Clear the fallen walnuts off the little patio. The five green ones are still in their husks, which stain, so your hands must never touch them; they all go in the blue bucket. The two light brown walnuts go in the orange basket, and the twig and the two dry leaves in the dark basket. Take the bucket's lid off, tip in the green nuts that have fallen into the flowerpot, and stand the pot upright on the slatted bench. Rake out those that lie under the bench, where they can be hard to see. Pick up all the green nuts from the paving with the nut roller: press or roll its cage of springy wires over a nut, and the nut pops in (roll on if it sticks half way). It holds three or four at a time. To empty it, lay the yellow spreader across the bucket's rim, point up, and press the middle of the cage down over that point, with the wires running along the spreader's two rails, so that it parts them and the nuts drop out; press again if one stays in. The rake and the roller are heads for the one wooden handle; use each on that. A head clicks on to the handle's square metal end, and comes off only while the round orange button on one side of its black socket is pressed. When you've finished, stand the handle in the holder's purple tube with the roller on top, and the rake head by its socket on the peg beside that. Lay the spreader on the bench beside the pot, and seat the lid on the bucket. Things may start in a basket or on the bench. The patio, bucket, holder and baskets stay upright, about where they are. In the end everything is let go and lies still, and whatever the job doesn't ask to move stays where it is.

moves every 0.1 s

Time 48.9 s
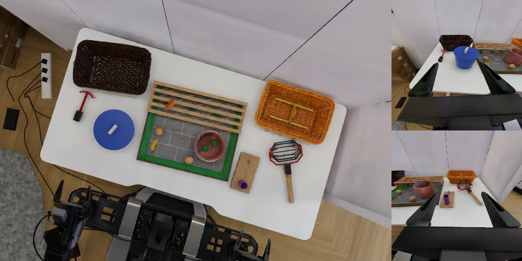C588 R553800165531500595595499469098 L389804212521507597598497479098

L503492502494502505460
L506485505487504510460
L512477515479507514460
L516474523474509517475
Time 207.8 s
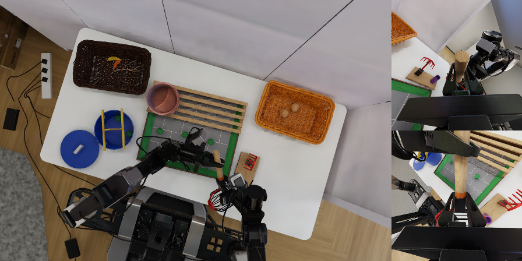C588 R520796217447564555584532544025 L523783231596495471477425438019

R503504492 L499499504
R503503494 L499499505
R502502496 L498499505
R502502497 L498499505
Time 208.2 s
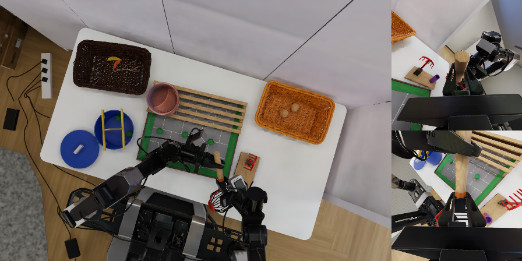C588 R520797216446564556584532544025 L523784230595495470477425438019

R502502497 L498499505
R502502497 L498499505
R502502496 L499499504
R502502497 L499499504
R502502497 L499499504
R502502497 L499499504
R502502498 L499499504
R502502498 L499499504
R502502498 L499499505
R502502498 L499499504
R501502498 L499499504
R501502498 L499499505
R502502498 L499499505
R502502498 L499499505
R501500501 L499499505
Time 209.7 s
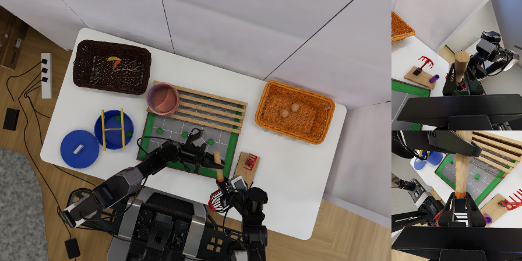C588 R520796216446563556583532545025 L523783229595495470477425438019

R500497504 L499499504
R500498504499500500520 L499499504
R500499504500500500520 L499500505
R508490494501500500516 L499501502
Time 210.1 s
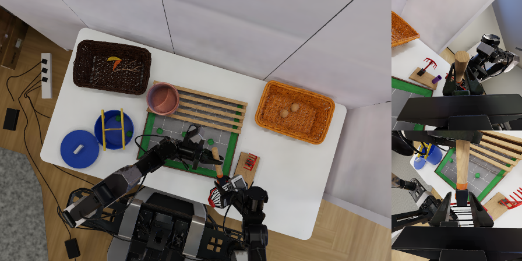C588 R520797215446565554584533544042 L521783234596495474479425437019

R515479488 L503501491
R528486486513499498500 L504501488
R537500488524499496500 L503501491
R538520489526500495500 L497502503506501501490
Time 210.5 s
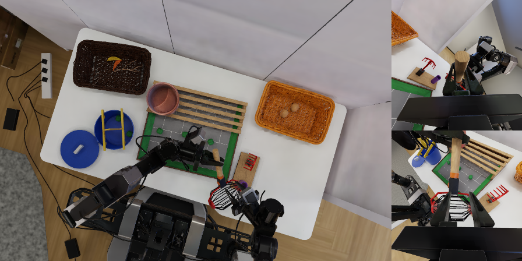C588 R531795210447555565583519552043 L522783232596495472478426436019

R534527493526500495500 L492503512512501501490
R526525495520500497500 L486502523519501502490
R520520496515501498500 L481501533525499502490
R511511500508500499500 L479499535526499502490
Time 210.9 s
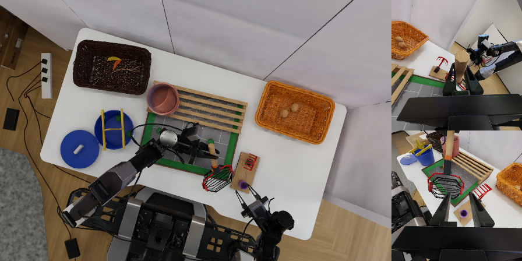C588 R540803207449539577583502555043 L517787240595508471479448417019

R505505501 L479499532525500502490
R501499503 L481499529523500502490
R501497503 L483499528521500502490
R500497503 L487499521516500501490
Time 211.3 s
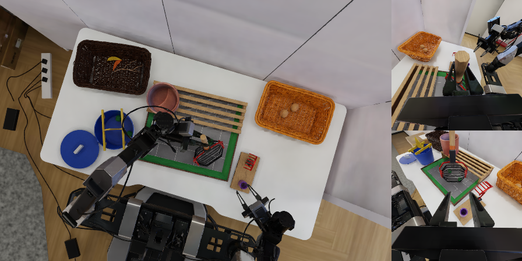C588 R541804207449538577583502555043 L510787250595520475479477405019

R500497503 L490500517511500501490
R500498503 L495501509505500501490
R500499502 L498500504
hold
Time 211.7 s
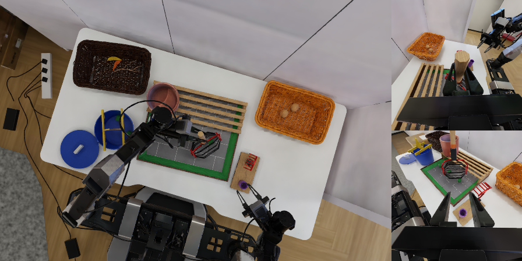C588 R541804208449538577583501555043 L509788253594522476480483404019

hold
hold
L505507496503500503490
L510513490505500506490
L509516491503501504490
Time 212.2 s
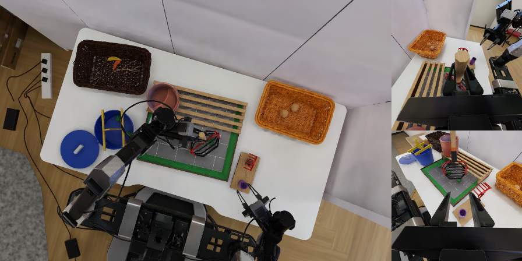C588 R541804208448538577583501555043 L510790252594527478481487403019

L506516492
L502517498
L500518500
L500518500
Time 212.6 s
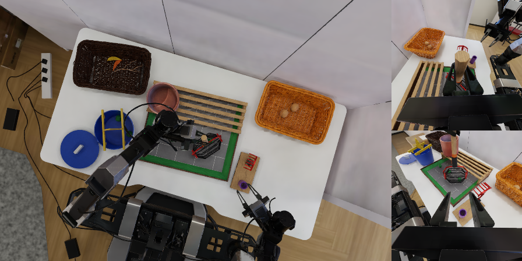C588 R541804208448538577583501555043 L511795251593527477480488403019

L500518499
L504513494
L507507488
L502505495
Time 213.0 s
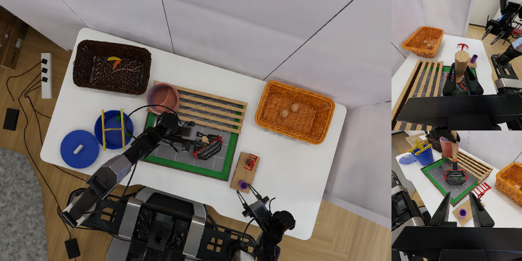C588 R541804208448538577583501555043 L512799249594527477479488403019

L495504505
L490503515
L489502518
L493492512
